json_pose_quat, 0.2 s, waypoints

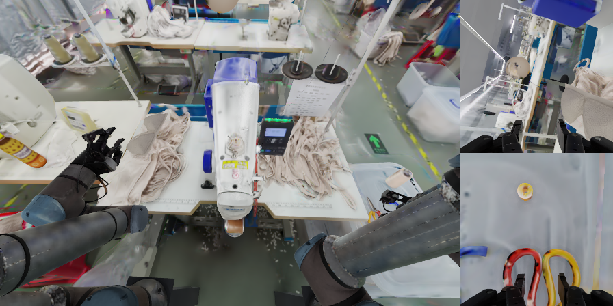R 319 -639 -68, 0 0 -100, -9 100 0, 42. L 483 438 288, 98 -3 -19, -19 -20 -96, 44. Camera 77 -1 754, 59 5 -81, 4 -100 -3
{"right": {"position": [0.319, -0.639, -0.068], "rotation": [0.000, 0.043, -0.999, -0.001], "gripper": 0.042}, "left": {"position": [0.483, 0.438, 0.288], "rotation": [0.393, -0.591, 0.496, -0.501], "gripper": 0.044}}

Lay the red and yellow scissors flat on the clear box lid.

{"right": {"position": [0.319, -0.639, -0.005], "rotation": [0.000, 0.043, -0.999, 0.000]}, "left": {"rotation": [0.392, -0.591, 0.496, -0.500]}}
